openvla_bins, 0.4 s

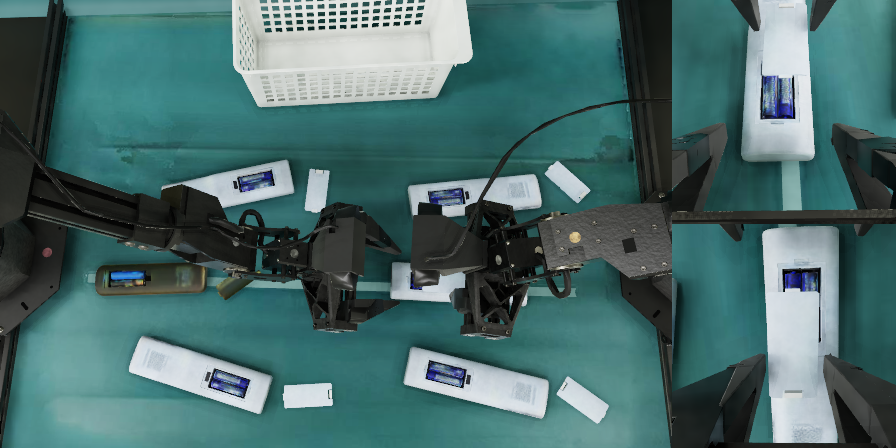R 149 71 756, -30 25 92, 10 -95 29, 27. L 69 67 769, 86 18 48, -6 96 -26, 56. Camera 809, 0 -26 -96

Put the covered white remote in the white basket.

128 128 130 129 127 124 93 130 129 130 128 128 129 255
